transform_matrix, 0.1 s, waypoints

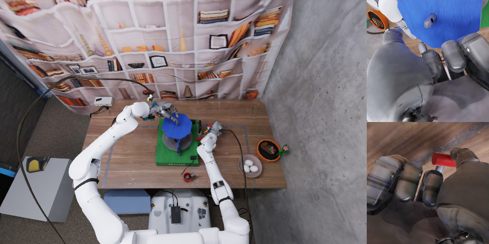R 729 -245 49, 37 23 -90, -42 90 6, 17, tips -47 -150 229, -45 -174 229, -19 -137 132, 1 -142 128, 18 -151 119. L 606 8 377, -41 -48 -78, 89 -1 -46, 38, tips -81 140 222, -81 188 222, -42 139 132, -21 145 131, -2 149 119. Camera 58 -13 1304, 49 -2 -87, -1 -100 1
right matrix: -0.825 -0.424 0.374 0.729 -0.358 0.904 0.234 -0.245 -0.437 0.059 -0.898 0.049; gripper: 0.017; thumb: -0.047 -0.150 0.229; index: -0.045 -0.174 0.229; middle: -0.019 -0.137 0.132; ring: 0.001 -0.142 0.128; little: 0.018 -0.151 0.119
left matrix: -0.209 0.885 -0.415 0.606 0.879 -0.015 -0.476 0.008 -0.427 -0.464 -0.776 0.377; gripper: 0.038; thumb: -0.081 0.140 0.222; index: -0.081 0.188 0.222; middle: -0.042 0.139 0.132; ring: -0.021 0.145 0.131; little: -0.002 0.149 0.119

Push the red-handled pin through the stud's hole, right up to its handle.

right matrix: -0.744 -0.536 0.398 0.726 -0.463 0.844 0.272 -0.237 -0.482 0.018 -0.876 0.097; gripper: 0.000; middle: -0.019 -0.138 0.131
left matrix: -0.209 0.886 -0.414 0.607 0.878 -0.016 -0.478 0.008 -0.431 -0.463 -0.775 0.377; gripper: 0.040; thumb: -0.081 0.141 0.222; index: -0.080 0.187 0.222
